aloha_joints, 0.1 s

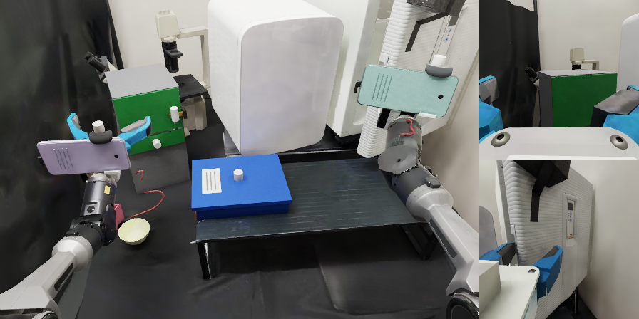R joints 0 66 -56 58 -28 79, 442 -405 421, 87 -47 15, -48 -88 -1, 81. L joints -3 85 -50 -5 -43 144, 526 253 333, 96 -4 28, -4 -100 -2, 135. Camera -219 32 744, 79 -9 -61, -12 -99 -1
[-0.050, 1.478, -0.866, -0.087, -0.745, 2.512, 1.00, 0.005, 1.158, -0.969, 1.015, -0.487, 1.370, 0.60]

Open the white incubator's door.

[-0.050, 1.478, -0.866, -0.087, -0.745, 2.512, 1.00, -0.144, 0.998, -0.864, 1.027, -0.367, 1.341, 0.59]
